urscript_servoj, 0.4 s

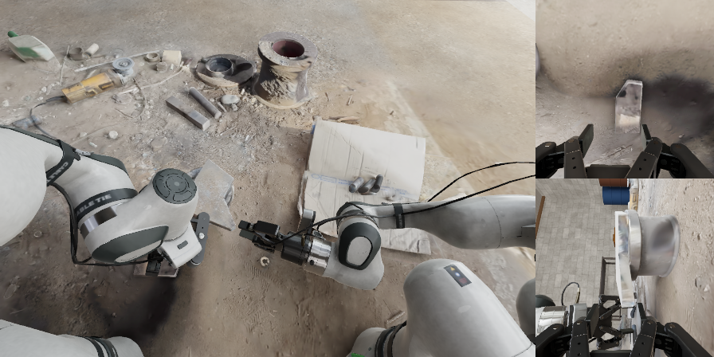R joints 107 -82 -127 -156 99 152 -129, 302 21 105, 37 93 0, 3 -1 -100, 54. L joints -15 -14 -11 -174 32 148 38, 249 241 76, 2 34 -94, -100 6 0, 67. Camera -5 -1 769, 58 -6 -81, -4 -100 5
servoj([1.8652, -1.4288, -2.2127, -2.7181, 1.7354, 2.6509, -2.2596]) # right
rq_move(102) # right
servoj([-0.2655, -0.2417, -0.1876, -3.0365, 0.5655, 2.5896, 0.6578]) # left
rq_move(64) # left

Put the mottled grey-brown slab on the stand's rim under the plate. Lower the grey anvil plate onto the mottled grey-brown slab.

servoj([1.9112, -1.4044, -2.2391, -2.7010, 1.7368, 2.5972, -2.2577]) # right
servoj([-0.2409, -0.1989, -0.1989, -3.0331, 0.6183, 2.6231, 0.6094]) # left
rq_move(63) # left
